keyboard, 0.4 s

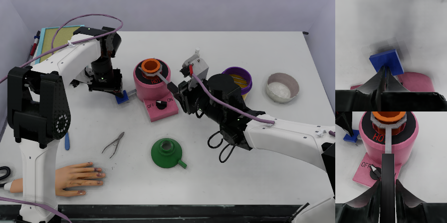R 37 594 413, -62 31 72, 76 0 65, 18. L -164 689 470, -8 100 1, -1 -1 100, 0. Camera 727, 0 86 51, 100 -1 0

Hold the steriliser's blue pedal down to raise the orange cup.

R> a3 w4 x18 L> d1 r1 w2
